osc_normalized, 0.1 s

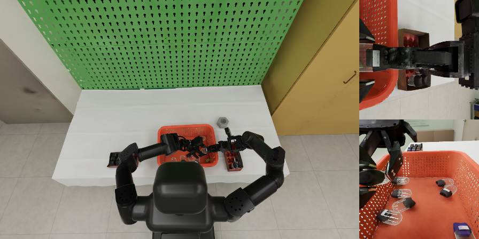R 411 -195 189, -2 86 -50, 1 -50 -87, 24. L 406 -161 178, 3 -79 -61, -100 -3 0, 52. Camera -89 -21 1403, 53 3 -85, 1 -100 -2

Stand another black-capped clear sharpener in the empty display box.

[0.001, -0.030, 0.018, 0.000, 0.000, 0.000, 1.00, -0.003, 0.067, 0.027, 0.024, -0.027, -0.054, -0.02]
